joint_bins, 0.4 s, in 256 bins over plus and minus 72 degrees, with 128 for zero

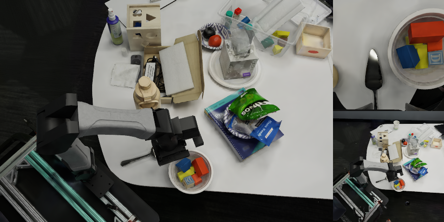R joints -38 91 59 -50 0 -6, 197 -159 103, 11 -8 -99, -53 -85 1, 56. Camera 20 -348 978, 32 29 -90, 65 -76 -1

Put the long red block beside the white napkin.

114 137 139 144 120 114 247
